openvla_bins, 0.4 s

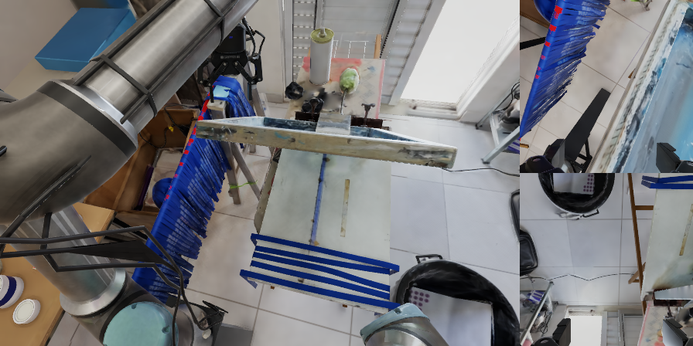R 450 -31 331, 24 5 97, -96 -16 24, 88. L -70 -178 649, -2 82 57, 97 -12 20, 88. Camera 752, -13 -52 -84

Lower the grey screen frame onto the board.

128 128 128 128 128 128 255 135 129 136 116 152 144 255
